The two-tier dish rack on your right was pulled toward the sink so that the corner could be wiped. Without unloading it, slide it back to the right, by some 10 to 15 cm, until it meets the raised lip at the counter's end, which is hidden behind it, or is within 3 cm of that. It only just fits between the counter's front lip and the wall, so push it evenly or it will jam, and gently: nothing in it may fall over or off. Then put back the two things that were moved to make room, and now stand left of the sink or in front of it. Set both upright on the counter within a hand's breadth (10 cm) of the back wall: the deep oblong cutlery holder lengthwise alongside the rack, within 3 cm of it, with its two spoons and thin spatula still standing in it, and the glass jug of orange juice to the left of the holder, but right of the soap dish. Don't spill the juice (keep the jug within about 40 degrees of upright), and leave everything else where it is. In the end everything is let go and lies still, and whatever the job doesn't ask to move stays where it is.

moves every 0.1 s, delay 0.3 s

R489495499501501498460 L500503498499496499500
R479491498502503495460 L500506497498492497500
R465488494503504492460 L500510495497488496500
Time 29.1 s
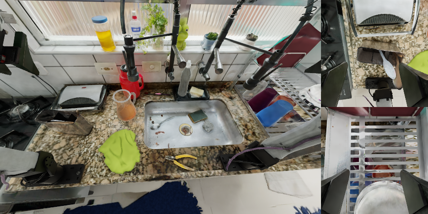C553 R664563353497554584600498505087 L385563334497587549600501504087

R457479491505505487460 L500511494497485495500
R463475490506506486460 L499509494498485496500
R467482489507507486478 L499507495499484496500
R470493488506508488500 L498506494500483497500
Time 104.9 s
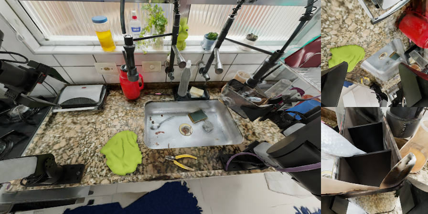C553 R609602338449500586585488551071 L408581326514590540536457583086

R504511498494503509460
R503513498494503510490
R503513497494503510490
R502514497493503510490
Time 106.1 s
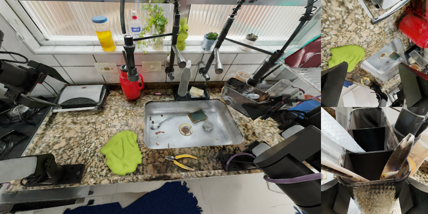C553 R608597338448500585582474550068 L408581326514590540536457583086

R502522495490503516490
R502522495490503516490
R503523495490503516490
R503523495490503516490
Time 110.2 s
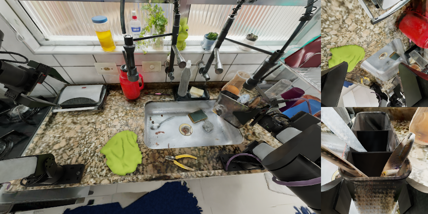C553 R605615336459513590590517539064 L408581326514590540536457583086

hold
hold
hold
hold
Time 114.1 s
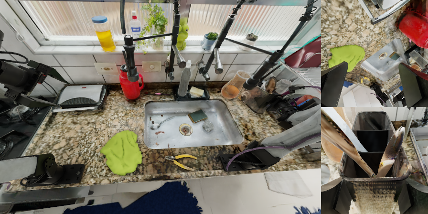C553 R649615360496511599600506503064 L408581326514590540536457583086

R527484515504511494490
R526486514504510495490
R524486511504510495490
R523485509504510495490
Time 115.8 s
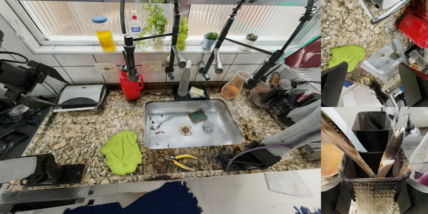C553 R657612366506507600600501494064 L408581326514590540536457583086

hold
R503505504
R507509507
R510512509499499500490
R509513509
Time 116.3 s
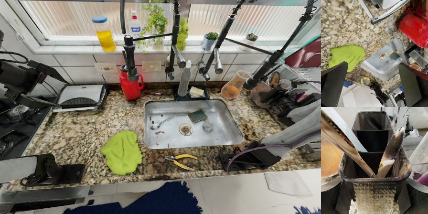C553 R657612367506507600600500494064 L408581326514590540536457583086

R506512506
R503512504
R500509502
R499511501
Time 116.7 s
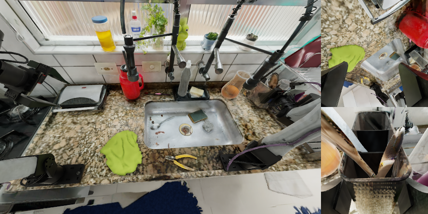C553 R660616369506508600600502494064 L408581326514590540536457583086

R498513500
R498515500
R498517499498499502490
R497519499497499503490
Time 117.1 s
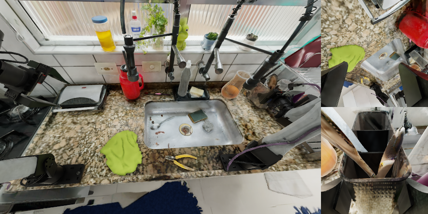C553 R661617370506506600600499494064 L408581326514590540536457583086

R496518498497499504490
R496519498496499504490
R495521497496499504490
R495520497495499505490
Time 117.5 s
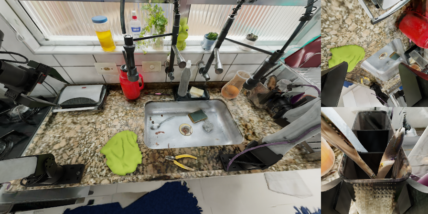C553 R662618370506504600600497494064 L408581326514590540536457583086

R495519497495499505490
R495519497495499505490
R495519497495499505490
R495519497495499505490
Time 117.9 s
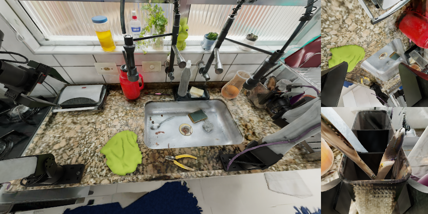C553 R662618371506503600600496494064 L408581326514590540536457583086

R495518496495499505490
R495516496495499505490
R495514497495499505490
R495512497496499504490
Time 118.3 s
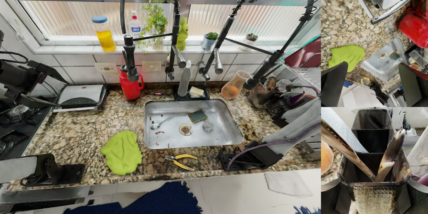C553 R662619371506503600600497494064 L408581326514590540536457583086

R496510497497500504490
R496507498498500503490
R497506498498500503490
R497505498498500503490
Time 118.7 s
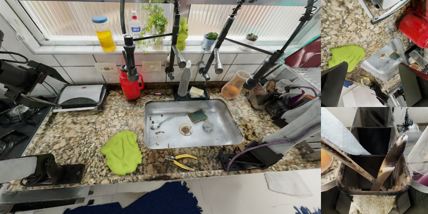C553 R662621370505505600600498495063 L408581326514590540536457583086

R497505498498500503490
R497505498499500503490
R497505498499500503490
R497505498499500503490
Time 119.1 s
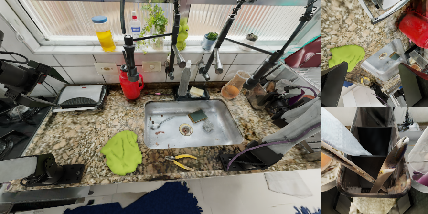C553 R662622370505506600600498495063 L408581326514590540536457583086

R497504498499500503490
R498503499
R498503499
R498503499
R498503499
R498503499
R498503499
R498503499
R498503499
R499502499
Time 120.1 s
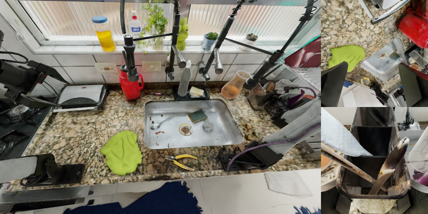C553 R661622370505506600600498495063 L408581326514590540536457583086

hold
hold
R500500500499500501516
R500498500499500501516
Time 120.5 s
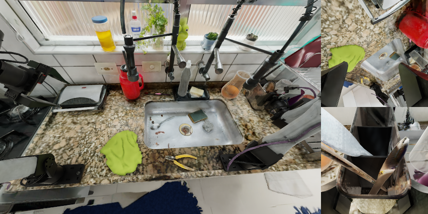C553 R661622370505506600600498495063 L408581326514590540536457583086

R500498500499500501514
R505487504503500494500
R507481498504499490500
R507478491505499489500
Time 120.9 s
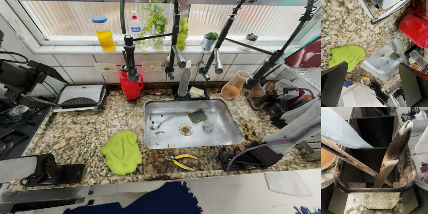C553 R659626369505511599600507494077 L408581326514590540536457583086

R507476483504499488500
R508470477505499487500
R510462475505498484500
R510459473505498482500
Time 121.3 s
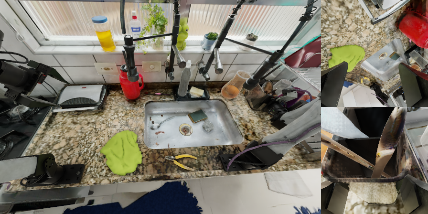C553 R658628367504513599599512494078 L408581326514590540536457583086

R508459471504497481500
R505461471503497482500
R505466480503496482500
R499466482501496483500
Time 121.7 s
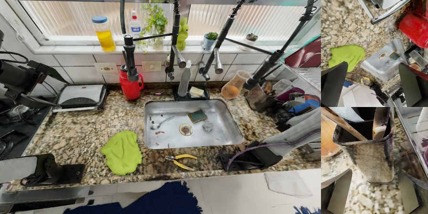C553 R657626356505516599598516492078 L408581326514590540536457583086

R494465480499496483500
R492464481499497483500
R493466485499497483500
R496478493499497486500
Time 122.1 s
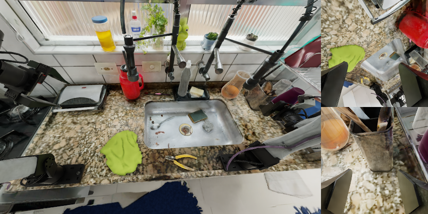C553 R655620348504517598599515493078 L408581326514590540536457583086

R501485496500498487500
R506486499502498486500
R510483500503498484500
R512480501504498483500
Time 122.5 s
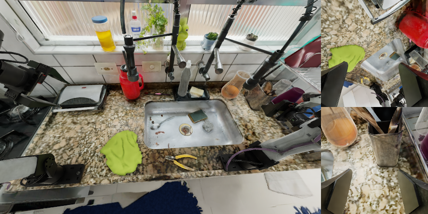C553 R651614343504519598599512494078 L408581326514590540536457583086

R513479502504499482500
R512479503504499483500
R511481503504499485500
R510485503503499489500
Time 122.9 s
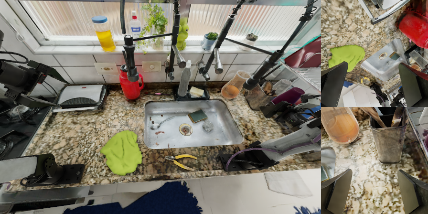C553 R650616342503521598599514494078 L408581326514590540536457583086

R509488503502500492500
R507491502502500495500
R504494502501500497500
R502498501
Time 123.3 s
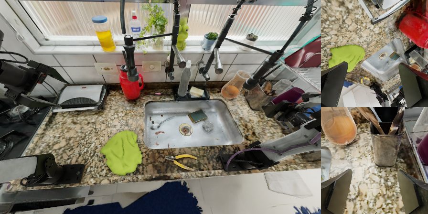C553 R651613343504519598600504496078 L408581326514590540536457583086

hold
hold
hold
hold
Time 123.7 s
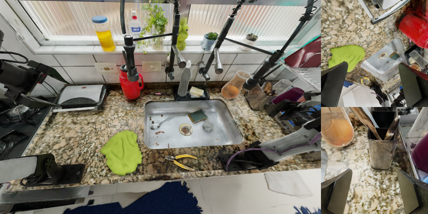C553 R653611343504517598600500496078 L408581326514590540536457583086

R496505501500502502460
R492510503500504502460
R488516506499507502460
R483525507498510504461
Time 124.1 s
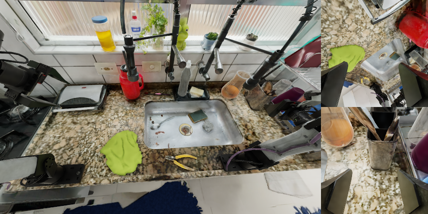C553 R653611343504517598600499496070 L408581326514590540536457583086

R485527509498512504468
R489526510498515503490
R493526511498516503500
R494526511498517503500
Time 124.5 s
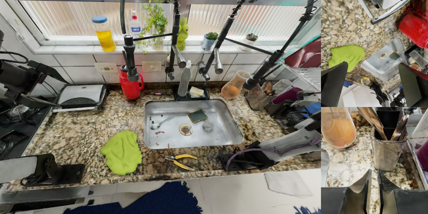C553 R649614346506517598600499494005 L408581326514590540536457583086

R499525513498518503500
R501524515498518502500
R505523519499517501500
R507522522500516501500
